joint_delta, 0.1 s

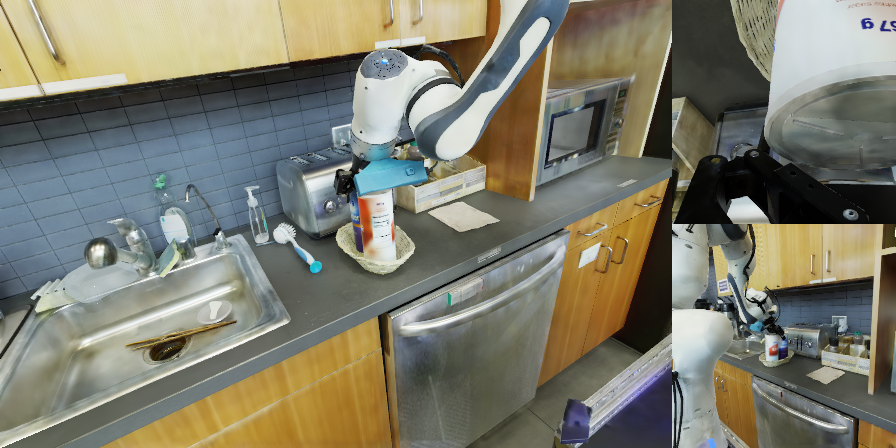R joints 25 13 -1 -124 -57 154 88, 603 243 154, 55 -15 -82, 26 97 -1, 87. Camera -36 613 435, 83 -37 -42, -46 -88 -14

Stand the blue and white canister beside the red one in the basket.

R499501500509504495497500
